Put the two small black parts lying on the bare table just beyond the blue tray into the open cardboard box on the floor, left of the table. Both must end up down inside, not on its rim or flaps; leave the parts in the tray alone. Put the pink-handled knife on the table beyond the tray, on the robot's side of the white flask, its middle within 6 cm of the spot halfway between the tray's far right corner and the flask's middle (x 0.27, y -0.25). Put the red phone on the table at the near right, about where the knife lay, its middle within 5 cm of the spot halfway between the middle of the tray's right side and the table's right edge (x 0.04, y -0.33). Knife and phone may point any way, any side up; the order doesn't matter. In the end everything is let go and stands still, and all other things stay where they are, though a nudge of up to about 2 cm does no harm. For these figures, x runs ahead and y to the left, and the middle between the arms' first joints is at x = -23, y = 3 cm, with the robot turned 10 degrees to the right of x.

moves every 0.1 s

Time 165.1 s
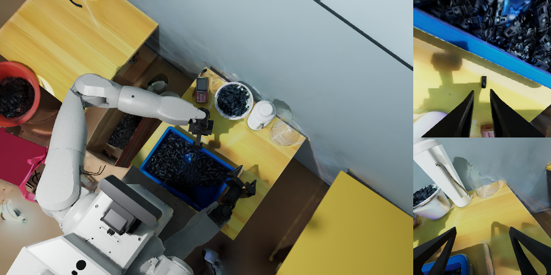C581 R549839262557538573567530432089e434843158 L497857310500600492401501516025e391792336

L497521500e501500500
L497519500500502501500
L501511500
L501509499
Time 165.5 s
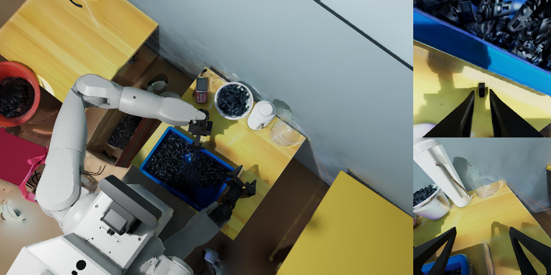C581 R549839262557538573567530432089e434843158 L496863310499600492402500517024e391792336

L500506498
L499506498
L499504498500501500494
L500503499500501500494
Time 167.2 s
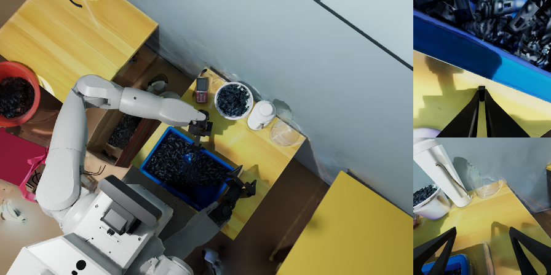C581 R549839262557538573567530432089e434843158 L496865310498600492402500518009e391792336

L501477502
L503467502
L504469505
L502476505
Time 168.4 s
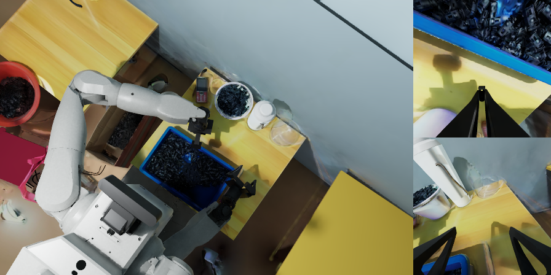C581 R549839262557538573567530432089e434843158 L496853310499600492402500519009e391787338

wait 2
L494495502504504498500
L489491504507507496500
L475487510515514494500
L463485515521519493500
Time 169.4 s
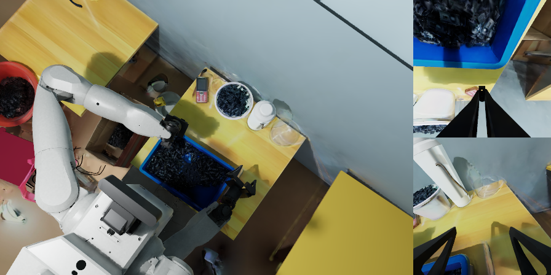C581 R549839262557538573567530432089e434843158 L469843320510591541410491542009e364778339

L422504507514488506500e443511480
L414510498507483509500
L418513498502482509500
L427514499500485507500
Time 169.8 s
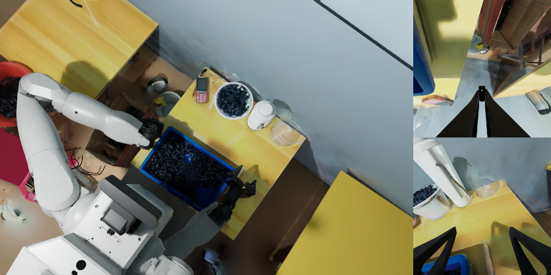C581 R549839262557538573567530432089e434843158 L439846321490587549405478520009e345779331

L436527499495489506500e448499473
L440540499491491506500e450501470
L441560496486495505500e454502469
L438573496484497506500e457500470
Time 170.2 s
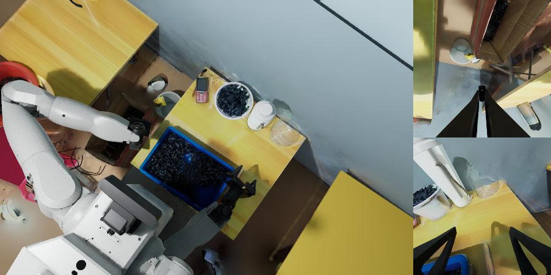C581 R549839262557538573567530432089e434843158 L425855321485590542404477515009e331779324

L435580497482501505500e457495469
L437580497481506501500e461492471
L441578497482512495500e462487471
L440575497485515493500e466485473
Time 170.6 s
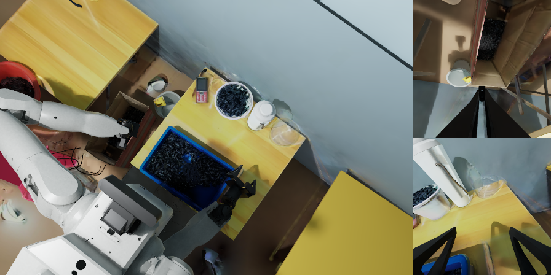C581 R549839262557538573567530432089e434843158 L406884320492597521405485529009e318777314

L444575498489516492500e475492478
L449576497491515492500
L461579496494511495500
L472580494496507498500
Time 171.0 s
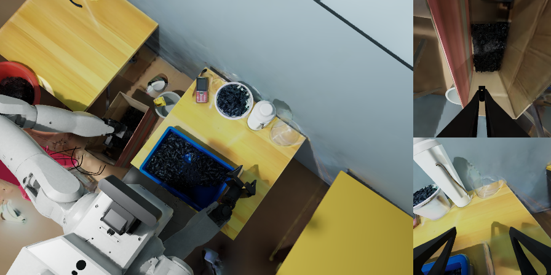C581 R549839262557538573567530432089e434843158 L389912322505599513411498545009e313778309

L488576493498503499500
L497572494e520552491
L498569494e520552486
L495574492e523554484
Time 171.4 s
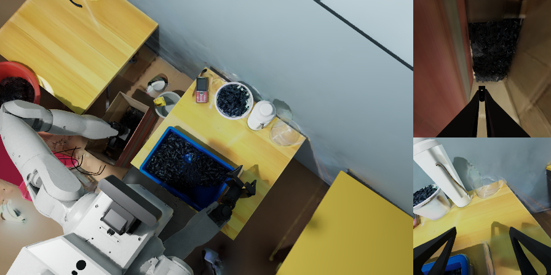C581 R549839262557538573567530432089e434843158 L389935323508599513412501547009e321794308

L484581490e527555483
L488578486e530554482
L496570489e532550482
L501562494
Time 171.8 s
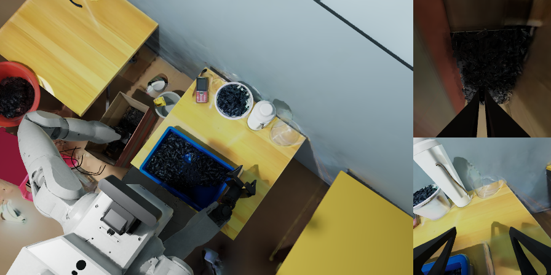C581 R549839262557538573567530432089e434843158 L384960321506599511412500547009e330810302

L500549495
L500537495
L500523495
L497515495
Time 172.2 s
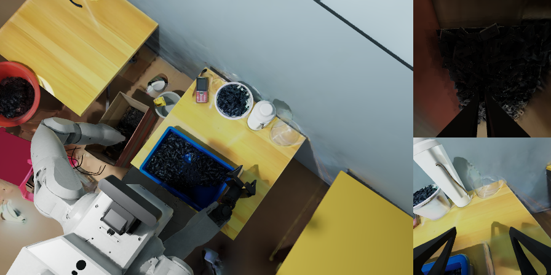C581 R549839262557538573567530432089e434843158 L386975321507599511412501547009e340822298

L495507496500501501522
L497503497500501501522
L497502496500501500515
L497502496
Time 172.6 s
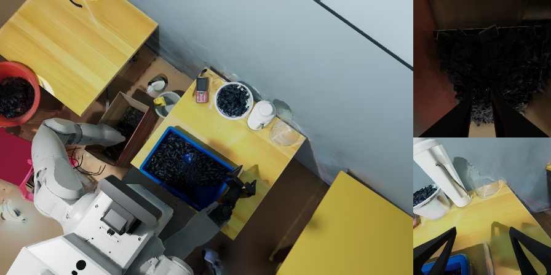C581 R549839262557538573567530432089e434843158 L386976321507599512412500547029e341822298

L497502496
L496502496
L497501497
L498500499
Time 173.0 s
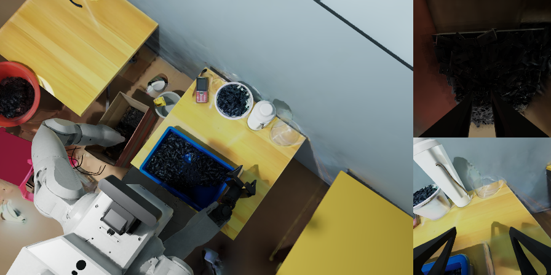C581 R549839262557538573567530432089e434843158 L385976321506599512412500547029e340822297

hold
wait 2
R499500497502496501492 L501494499
R498499494505492501492 L500488499
R497500489508488501490e529498451 L499472500
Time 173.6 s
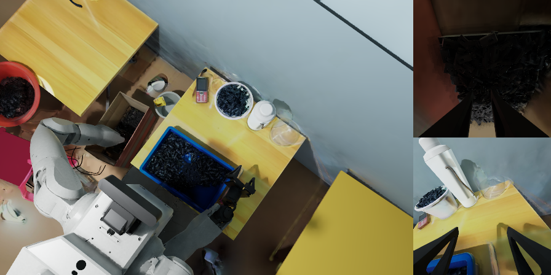C581 R548838262551533579571536439080e437842154 L385973319506599511412500548029e338820298

R498503483509486501495e537495438 L499459502
R494503479510480499491e541490431 L498450503
R494504473509478496493e538485432 L498447507
R492505469504479489489e536479434 L500444507
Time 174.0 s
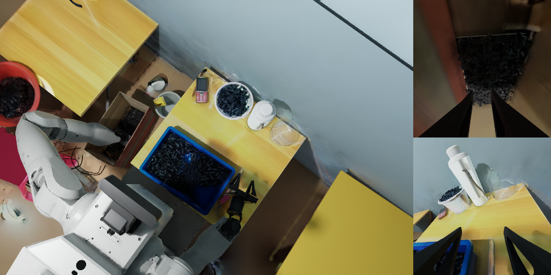C581 R546837256532520592584540462069e449839134 L384955318506599512412500548029e327807302

R491506468500480483493e532476438 L501443504
R491506469496480476489e533473442 L500441503
R493507471492482471493 L500441504
R492505476490481468490 L500439504
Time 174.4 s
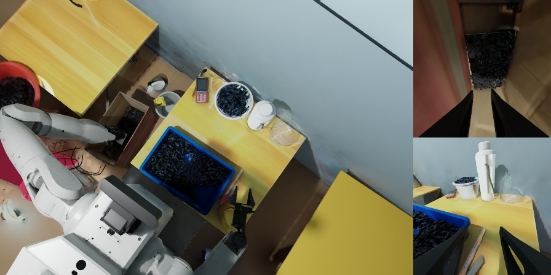C581 R543838245513517598599506485055e461830113 L385933317506599511412500548029e317791305

R492504478490480467494 L500438504
R493504479486479468490 L500437503
R494504480481479471493e535478475 L499437503
R493502484478480478500e535483484 L500443504
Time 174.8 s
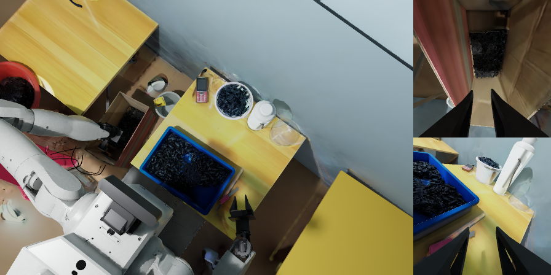C581 R540841236496537593592465518044e477819100 L385910317506599511412500548029e309775305

R496498488479483483500 L500448503
R496500490478486487500 L500463503
R497501489475487488500 L500476502
R498500490478489490500e539492501 L502489501
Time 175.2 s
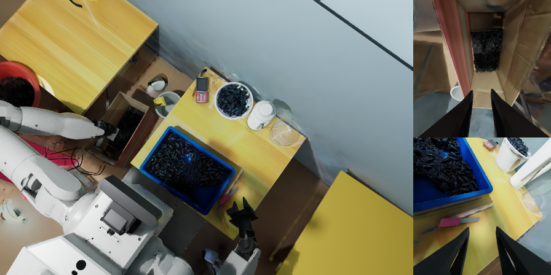C581 R539841233489560579582460542044e491813096 L384897317506599512412500548029e305765304

R498499493481490492500e532499507 L502495502
R501496500492496496500 L502498502
R501497502 L502498502
L503498502
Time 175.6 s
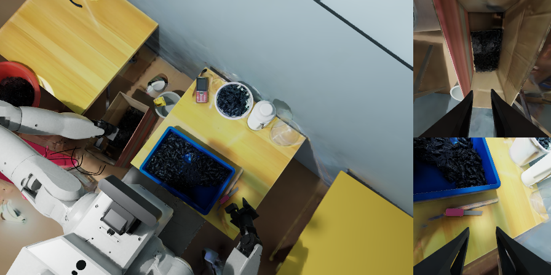C581 R539840231488573567574462555044e500813098 L384897317506599512412500548029e305765304

L502498501
hold
hold
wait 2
R499500500499496503500
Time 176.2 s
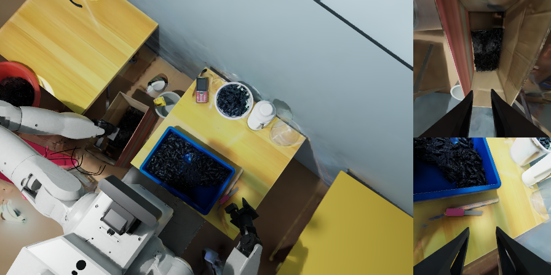C581 R538840231487574566574463556044e501813098 L385896317506599512412500548029e305765304

R498501500499491506500
R497501502501480512500e527506515
R498499504503472516500e542505522
R500498507506470516500
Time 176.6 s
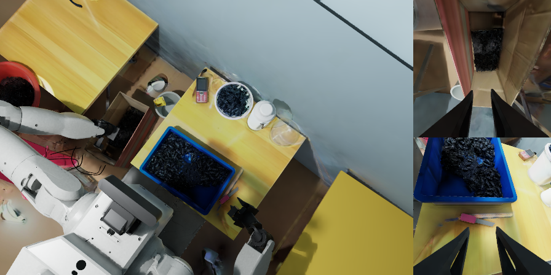C581 R534841231453566558559475576044e510814103 L385896317506599512412500548029e305765304

R504498507508471513500
R502499507508472506500
R501500507508472501500
R500498507506471491500e558471519
